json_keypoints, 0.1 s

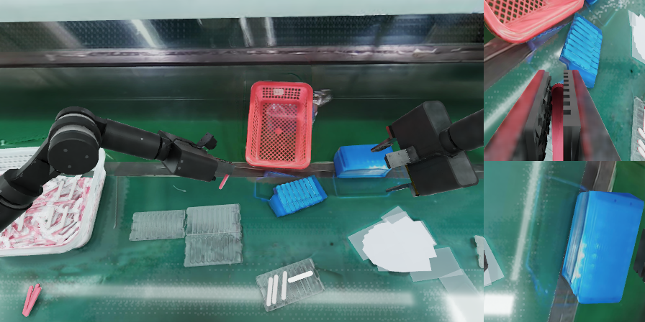R 524 -358 126, 21 27 -94, 93 22 28, 80. L 527 -28 121, 13 -74 -66, -70 -54 47, 7. Camera 229 -85 619, 53 4 -84, 2 -100 -4
{"right": {"points": [498.4, -391.0, 238.2, 477.1, -369.3, 111.9, 570.6, -347.0, 139.5]}, "left": {"points": [511.0, 61.5, 199.8, 517.8, -34.9, 127.4, 536.3, -20.5, 114.9]}}

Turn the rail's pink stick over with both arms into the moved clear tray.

{"right": {"points": [493.4, -386.7, 231.2, 469.1, -364.3, 105.5, 563.1, -341.6, 131.1]}, "left": {"points": [490.7, 68.0, 232.7, 504.0, -44.0, 190.5, 518.7, -36.3, 179.4]}}
